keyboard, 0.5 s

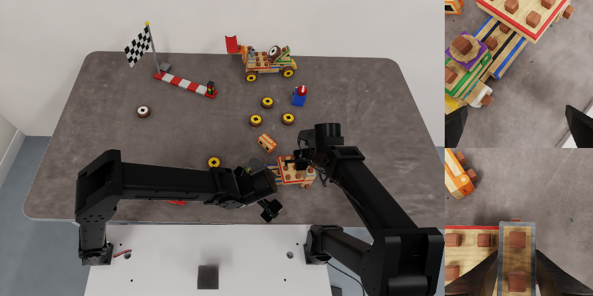R 270 739 409, 0 87 49, 99 -6 10, 31. L 117 747 299, 43 82 37, 67 -2 -74, 88. Camera 836, 1 86 52, 100 -1 0

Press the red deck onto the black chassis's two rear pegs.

R> w1 x31 L> s1
